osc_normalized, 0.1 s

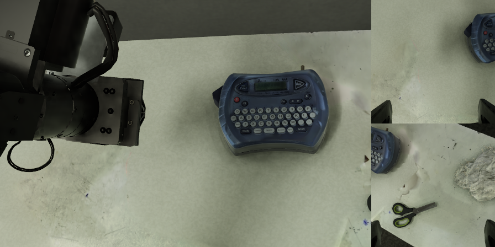R 306 -226 234, 32 33 -89, 44 -88 -17, 91. L 249 212 216, 48 -3 -88, -11 -99 -2, 76. Camera -31 2 710, 45 20 -87, 9 -98 -18

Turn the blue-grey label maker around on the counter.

[0.051, 0.124, -0.088, 0.057, 0.012, 0.157, -0.83, -0.014, -0.116, -0.093, 0.003, -0.033, 0.007, -0.55]
